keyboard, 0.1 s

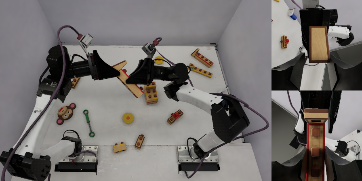R -22 582 372, -95 -28 -12, -30 80 52, 32. L -73 558 393, 95 8 30, 23 -84 -49, 46. Camera 965, 1 87 49, 100 -1 0

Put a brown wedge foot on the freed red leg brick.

R> x32 L> a8 s3 x1
